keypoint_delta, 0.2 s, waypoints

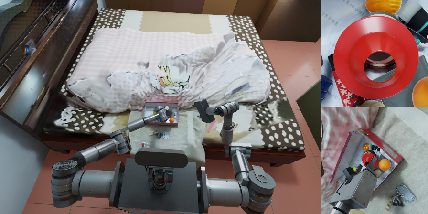R 270 991 639, -23 82 53, 45 57 -68, 80. L 78 1209 744, 24 88 42, 91 -6 -40, 78. Camera 1263, 2 83 56, 100 -2 0

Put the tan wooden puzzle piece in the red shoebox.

R499502499497498504502503498 L489474488504504481499506492
